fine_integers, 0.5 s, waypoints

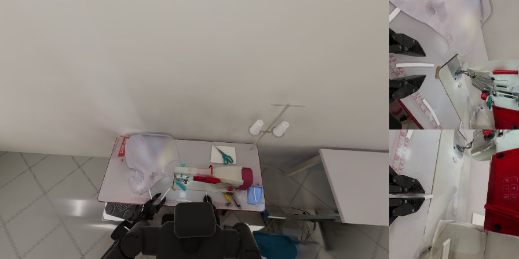R 229 -108 16, 83 15 -54, 18 -98 0, 9. L 212 220 52, 72 -44 -54, -52 -85 0, 40. Camera 79 4 1325, 48 1 -88, 5 -100 2
22902,-10834,1607,-26701,-2399,-14606,912,21224,22047,5175,24550,-6943,13374,3993

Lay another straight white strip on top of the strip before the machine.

22889,-10777,6549,-26658,-2377,-14651,0,21225,22059,5158,24551,-6947,13368,4014
